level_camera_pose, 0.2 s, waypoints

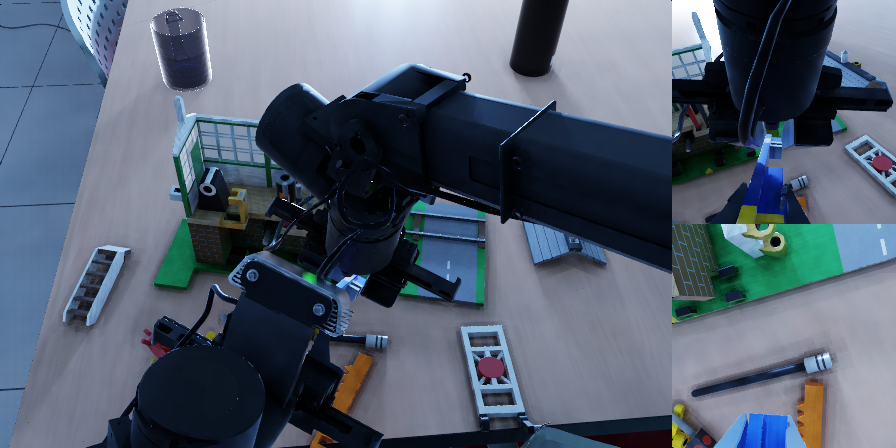R 19 495 407, -2 95 31, 88 16 -44, 17. L -18 426 309, 40 26 88, 88 16 -45, 17. Camera 601, 0 72 70, 100 0 0
R505624352498595531588516456017 L495606327540526588588516455017

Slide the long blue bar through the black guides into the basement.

R505624352498595531589516457035 L495607327539526588588516456000
